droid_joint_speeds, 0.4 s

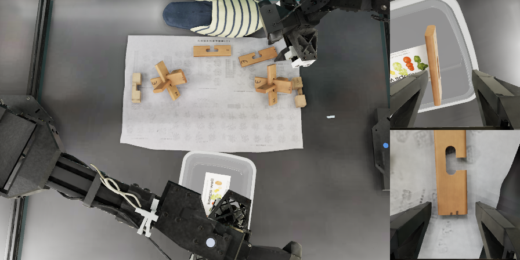R joints -47 16 29 32 39 -88, 236 -152 16, -10 36 -93, 96 29 1, 41. L joints -21 34 -30 0 87 2, -188 -13 136, 1 2 -100, -92 40 0, 41. Camera -141 14 790, 22 3 -98, 3 -100 -2

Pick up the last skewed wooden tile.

[0.00, 0.00, 0.00, 0.00, 0.00, 0.01, 0.32, 0.00, 0.00, 0.00, 0.00, 0.00, 0.00, 0.31]
